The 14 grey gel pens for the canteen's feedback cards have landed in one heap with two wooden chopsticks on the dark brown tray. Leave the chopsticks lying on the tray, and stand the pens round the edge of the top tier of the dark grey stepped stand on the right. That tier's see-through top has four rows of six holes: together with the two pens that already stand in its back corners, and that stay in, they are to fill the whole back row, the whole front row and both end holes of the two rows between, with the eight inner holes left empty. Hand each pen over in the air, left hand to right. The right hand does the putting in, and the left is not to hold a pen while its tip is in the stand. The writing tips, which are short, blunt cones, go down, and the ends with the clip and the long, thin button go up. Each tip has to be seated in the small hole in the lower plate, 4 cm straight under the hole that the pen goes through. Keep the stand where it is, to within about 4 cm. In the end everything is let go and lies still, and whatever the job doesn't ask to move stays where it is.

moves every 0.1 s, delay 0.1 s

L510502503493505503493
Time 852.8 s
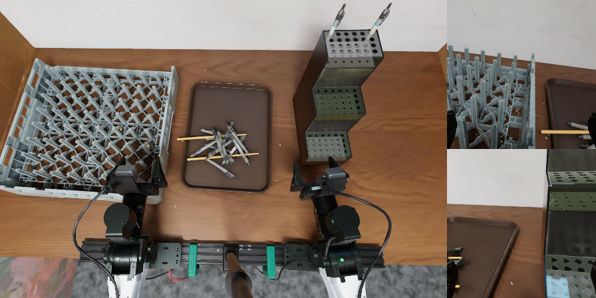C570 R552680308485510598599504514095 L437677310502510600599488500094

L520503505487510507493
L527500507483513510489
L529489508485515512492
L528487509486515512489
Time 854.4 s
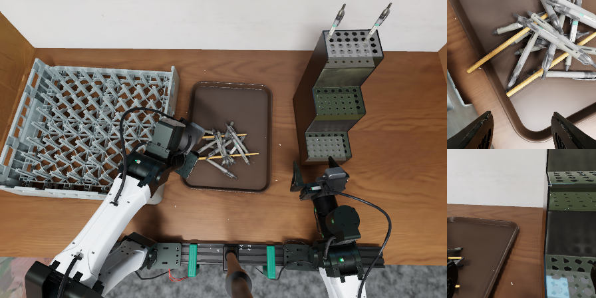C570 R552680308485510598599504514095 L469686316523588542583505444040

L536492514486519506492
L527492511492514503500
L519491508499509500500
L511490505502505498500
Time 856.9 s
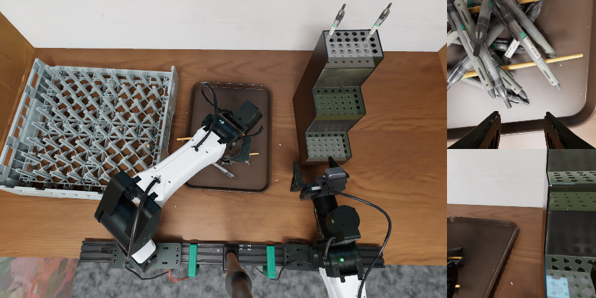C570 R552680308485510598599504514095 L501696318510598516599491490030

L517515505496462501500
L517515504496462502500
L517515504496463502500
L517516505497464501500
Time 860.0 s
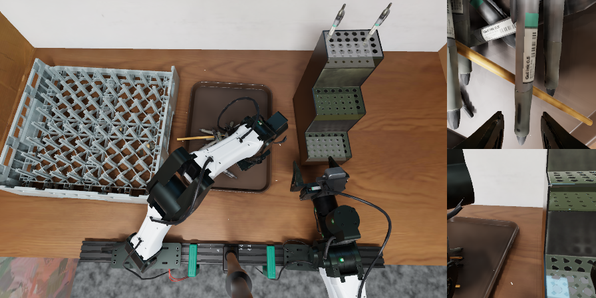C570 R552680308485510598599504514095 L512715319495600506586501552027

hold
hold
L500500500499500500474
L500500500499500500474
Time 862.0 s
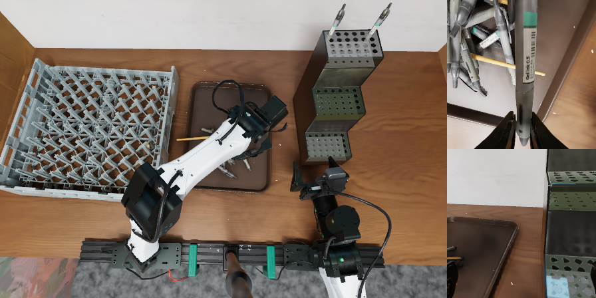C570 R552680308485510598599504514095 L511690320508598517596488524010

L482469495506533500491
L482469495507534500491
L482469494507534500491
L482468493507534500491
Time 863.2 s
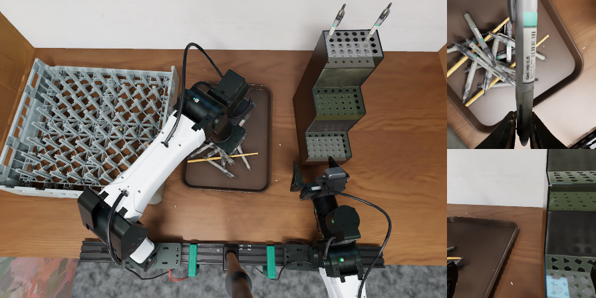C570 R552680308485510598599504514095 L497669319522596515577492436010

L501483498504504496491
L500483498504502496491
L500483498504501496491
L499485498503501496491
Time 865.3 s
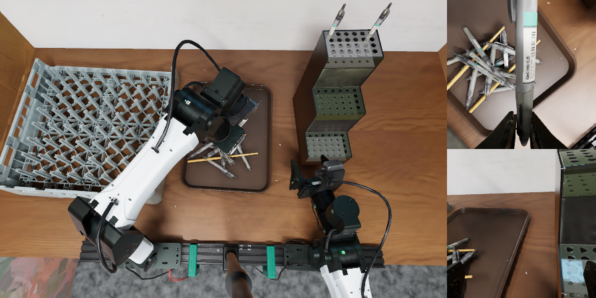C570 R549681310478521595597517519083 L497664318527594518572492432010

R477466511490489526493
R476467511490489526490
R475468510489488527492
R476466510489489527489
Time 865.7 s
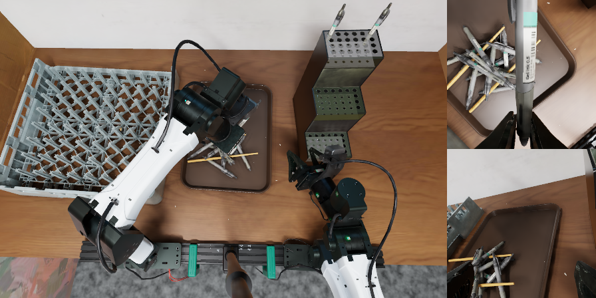C570 R542675314463527589588542524069 L497664318527594518573492432010

R476465510489489527492
R476465510489488526489
R477466510489488526493
R477465510489488526490
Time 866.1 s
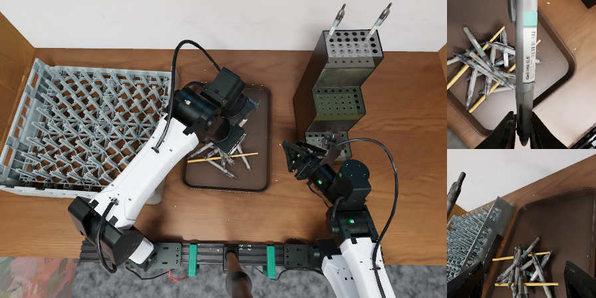C570 R535669317447528580572566524055 L497664318527595518573492432010

R477465509488488526492
R477465509488488526489
R478465509488489526492
R477469510488490523491
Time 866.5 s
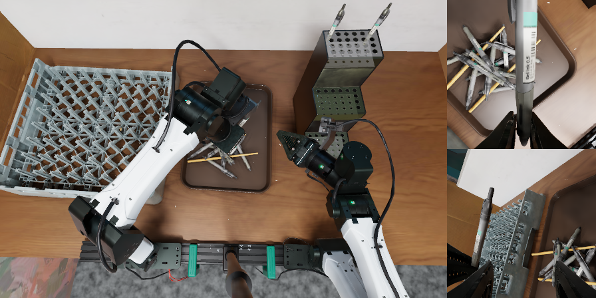C570 R528663321433524570550584520041 L497665318527595518573492432010

R475471511489490521495
R469478517493493515500
R464486521495495510500
R475490516497498506500
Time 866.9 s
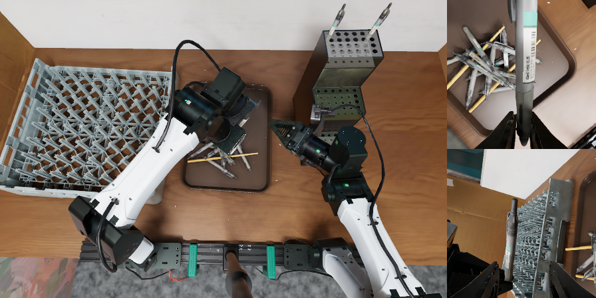C570 R520659325423517561532594514034 L497665318527595518573492432010

R491489512499501503500
R499486508502503502500
R499484507503502501500
R499486507503501501500
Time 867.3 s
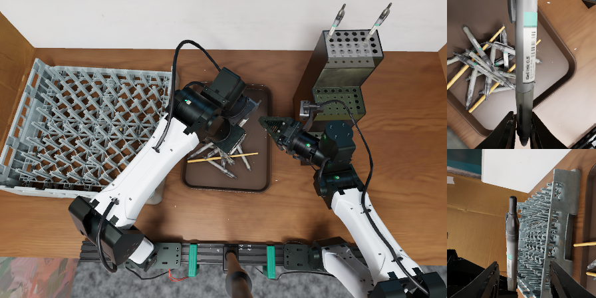C570 R516660327422518559529595510034 L497665318527595518573492432010

R499485506504501501500
R499490504
R499495502
R499497502
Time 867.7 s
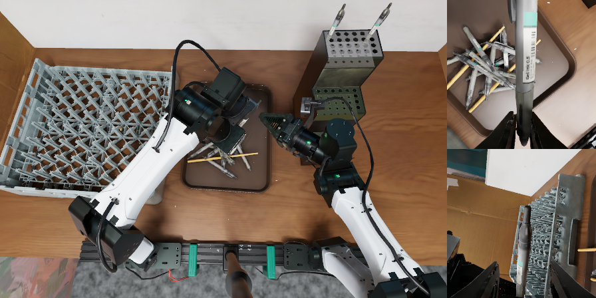C570 R516657329422516561529595513034 L497665318527595518573492432010

R500498501
hold
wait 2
L502497496500502500492
L505494492500503500492
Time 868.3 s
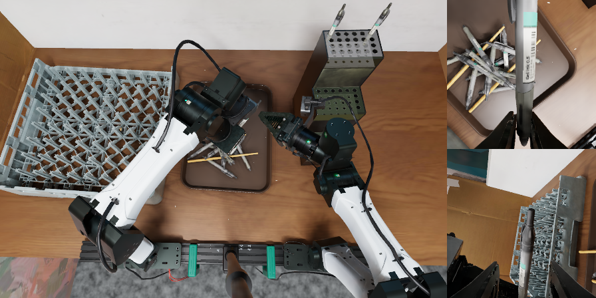C570 R516656329422515561529595513034 L497664318527595517573492432010

L510494489500505500492
L514495487501506500492
L518498484501508500492
L518500484500508500492
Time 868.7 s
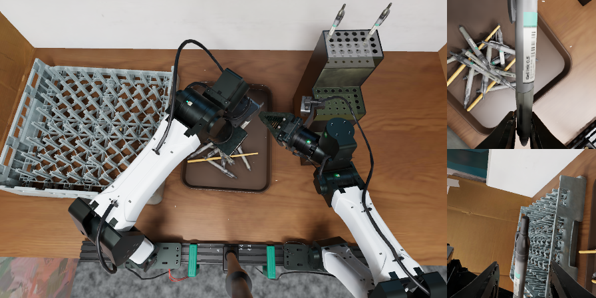C570 R516656329422515561529595513034 L499663316528595516570492430010

L512500489500506500492
L507500493500504500492
L505499496
L504499496
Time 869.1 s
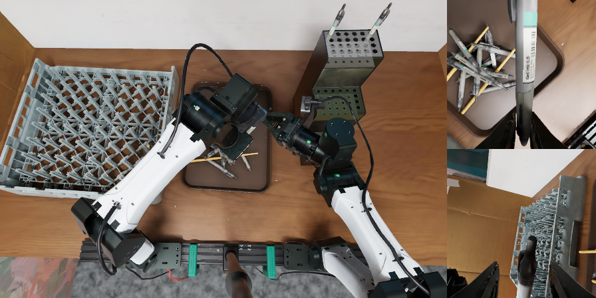C570 R516656329422515561529595513034 L502663313528595515568492427010

L504499496
L504500496
L504500496
L503500497
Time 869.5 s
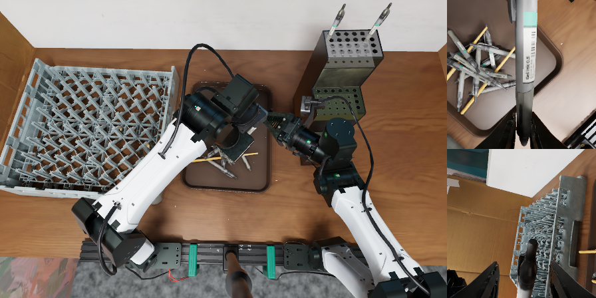C570 R516656329422515561529595513034 L502663313528595515567492426010

L501500498
hold
hold
R500500500500500500466
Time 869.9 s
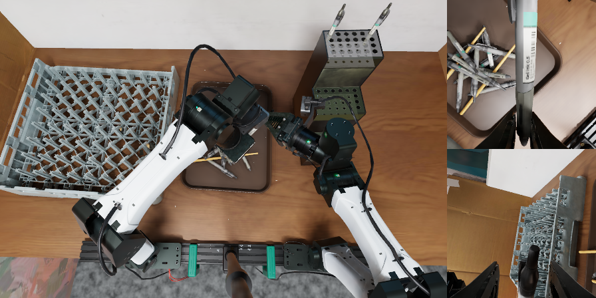C570 R516656329422515561529595513034 L503663312528595515566492426010

R500500500500500500466
R500500500500500500489
R500500500500500500489
R500500500500500500489
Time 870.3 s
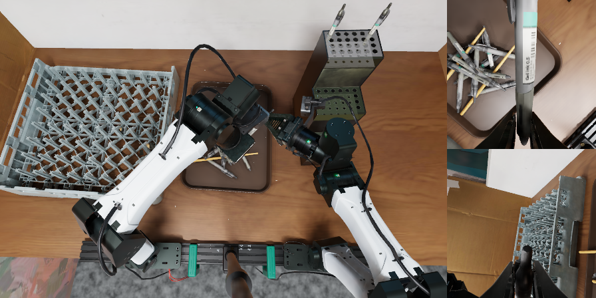C570 R516656329422515561528595512012 L503663312528595515566492425010

L500500499500500500516
L500500500500500500516
L500500500500500500512
hold
hold
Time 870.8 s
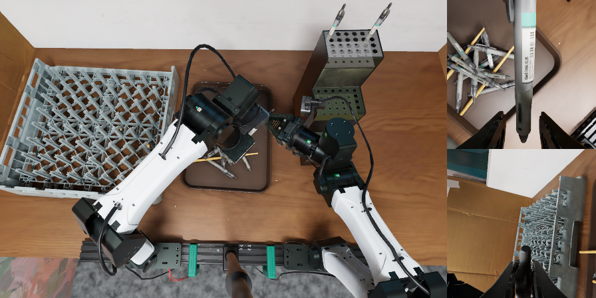C570 R516656329422515561528595513012 L503663312529595515566492425024

hold
L494483497500500500506
L489466494500500500506
R510490504504502492490 L493467499
R521480507508504484490 L500481505503499497500
R529465510516505479490 L500497504
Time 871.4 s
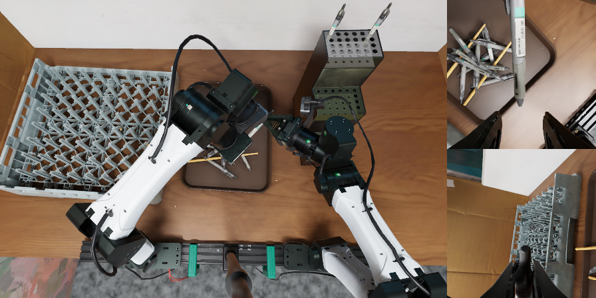C570 R517657329423520561532594509012 L501655310529595514565492425030

R532455512522505477490 L499499504
R533458512522505475490 L499499504
R533463512520506474490 L499499504
R534464512520506473490 L485518509502501501500
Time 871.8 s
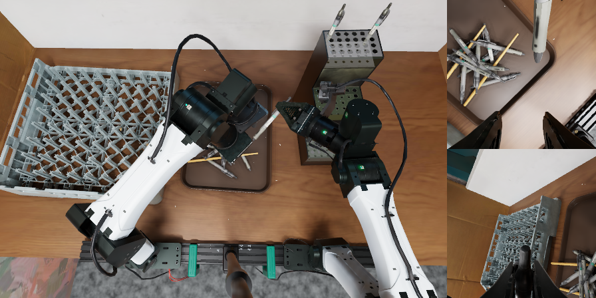C570 R526646332432528567553583519012 L501655310529595514565492425030

R535464513519506473490 L471538513503504501500
R536466514518506473490 L458555512502506503500
R536469515517506473490 L454555507502509503500
R536472515515507472490 L456553506504511503500
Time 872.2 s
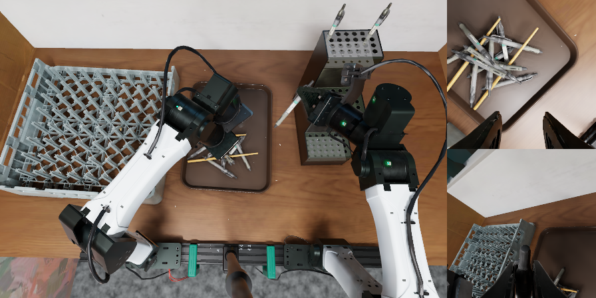C570 R537633335443531576573562529012 L492668316528595516565494424030

R536472515515507472490 L457553506504512502500
R536471514515507472490 L458554505504512503500
R537472514514507473490 L458555505503513503500
R537472513513508473490 L473536500502511502500
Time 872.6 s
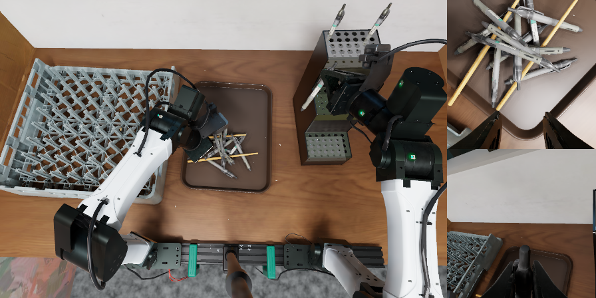C570 R547623339457532585588535532012 L478686321527595518560498420030

R537473513513508474490 L487517495501508501500
R534476512510506479490 L499505495501506499500
R532478511506505483490 L500504495501503499500
R521488508503503490490 L499504495
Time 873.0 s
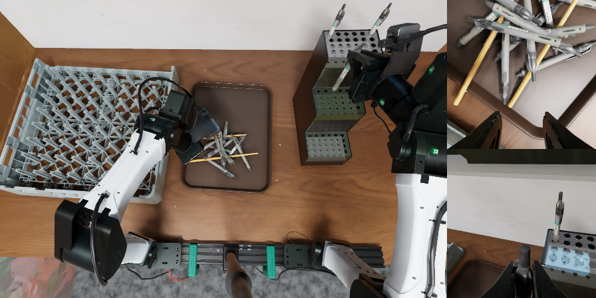C570 R558613343470528591595508529012 L473692321527595517554500416030

R511496505501502494490 L499504495
R506501502 L499501496
R505501502 L499499498
R505502502 L500498499
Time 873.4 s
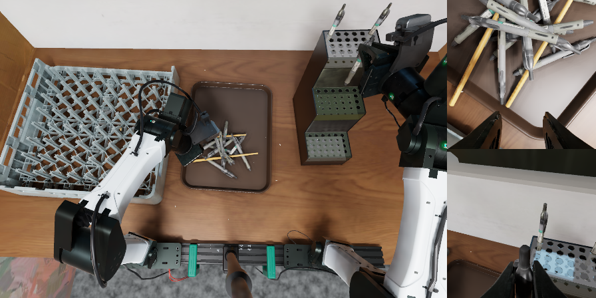C570 R561610344473527592596500528012 L473693320527595517553499415030

R505503502
R504502501
R503501501
R501500500
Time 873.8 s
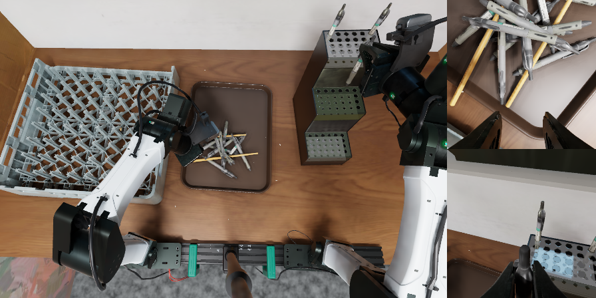C570 R561611344474529592596501527012 L473693320528595517553500415030

hold
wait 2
R504486513503491502490 L503502503496492501500
R508472527507483503490 L507504505493484502500
R504478543507480504490 L510506508490477503500
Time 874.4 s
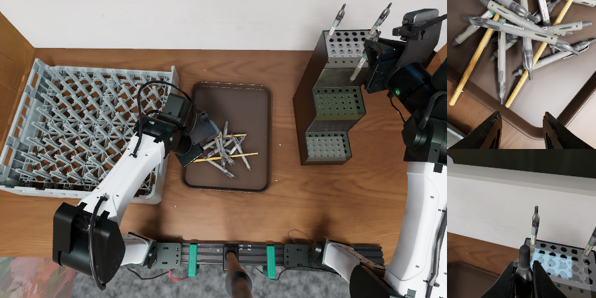C570 R565607347474527593596500527012 L473693320528595517556499417030

R494492550506479503490 L513505510489474504500
R487507554504484502490 L513503512489472504500
R488515556502489501490 L513503513489471505500
R488516546501493501490 L512504514490470505500
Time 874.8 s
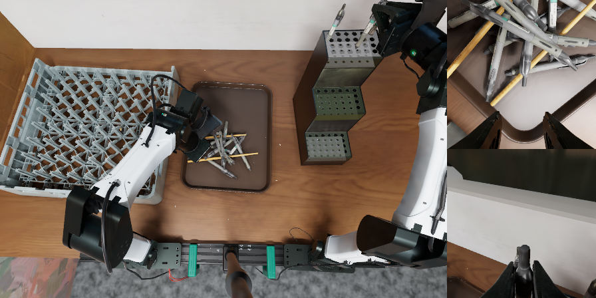C570 R568606366461521590592501540012 L476695321522597510573491433030

R486513538501495500490 L513504513490470505500
R488504520502496500490 L513504513490470506500
R490497508502497500490 L513504513490470506500
R491494502502498500490 L513505513490470506500
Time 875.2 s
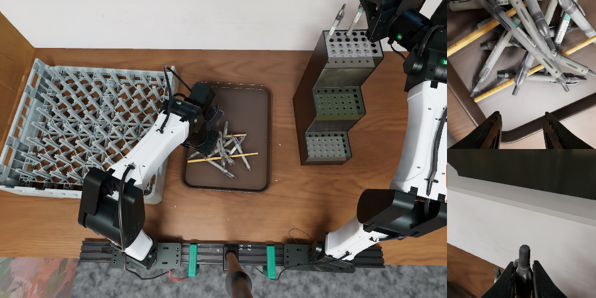C570 R567612378457521588590502543012 L480696324517599503589486457030

R491495501 L513506512490470506500
R492499502 L514506512490471506496
R492500502 L515506511490471506500
R493500502 L515507511490471505500
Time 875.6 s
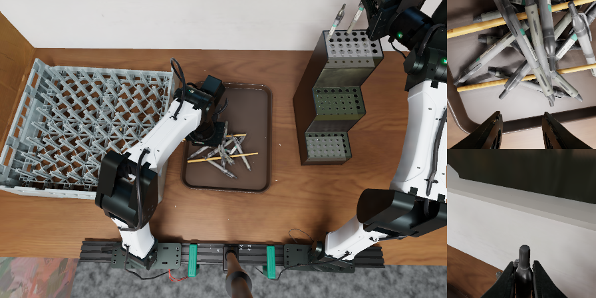C570 R567610378457520588590501544012 L484698326512599495598487485028

R496500502 L516507511490471505500
R498501501 L516508509490473505500
L517510508490474505500
L515517504493481504500
